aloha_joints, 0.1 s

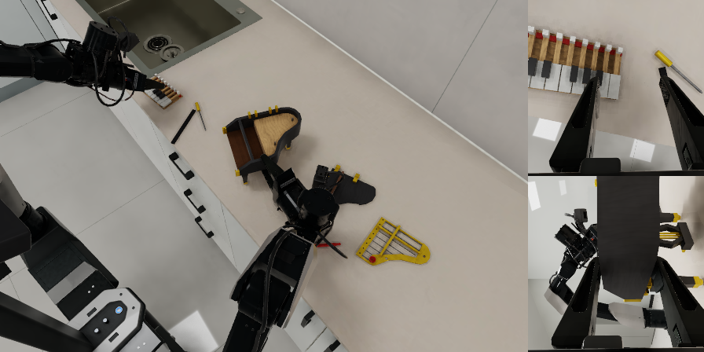R joints 11 127 -54 -73 62 88, 431 -107 84, 32 95 1, 1 1 -100, 40. L joints -6 103 -71 9 -3 -19, 443 271 85, 72 -15 -68, 7 -95 29, 52. Camera 96 -385 750, 40 33 -85, 63 -77 -1
[-0.109, 1.789, -1.247, 0.158, -0.053, -0.338, 0.49, 0.192, 2.223, -0.945, -1.266, 1.087, 1.537, 0.38]

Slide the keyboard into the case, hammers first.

[-0.091, 1.763, -1.184, 0.109, -0.026, -0.205, 0.49, 0.190, 2.221, -0.952, -1.228, 1.092, 1.533, 0.00]
